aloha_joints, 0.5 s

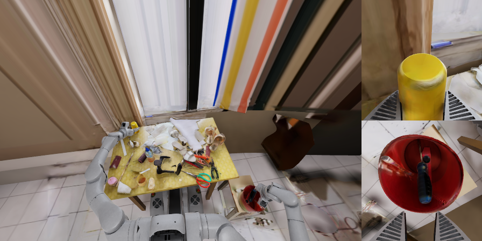R joints -157 -49 78 -113 -50 62 55, 220 -642 3, 29 -24 -93, 64 77 0, 45. L joints 3 50 87 -54 -81 27 -13, 849 359 100, 79 -21 -58, -25 -97 0, 65. Camera -77 -61 1121, 69 -3 -72, -6 -100 -3
[0.059, 0.873, 1.526, -0.935, -1.407, 0.477, -0.224, 0.55, -2.747, -0.855, 1.359, -1.972, -0.873, 1.088, 0.965, 0.37]

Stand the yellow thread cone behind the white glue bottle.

[0.078, 0.853, 1.532, -0.900, -1.406, 0.447, -0.235, 0.36, -2.747, -0.855, 1.359, -1.972, -0.873, 1.088, 0.965, 0.38]
